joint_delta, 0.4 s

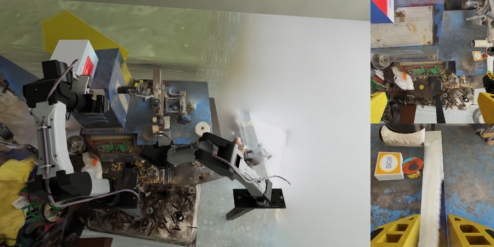R joints 71 131 81 -17 50 58, 268 98 275, 80 1 -60, 3 -100 3, 26. L joints 12 77 98 -84 7 12, 275 351 576, 46 -2 -89, -1 -100 1, 94. Camera -163 -9 1193, 50 1 -86, 0 -100 -1

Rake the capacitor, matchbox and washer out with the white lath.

R526586647402501543474
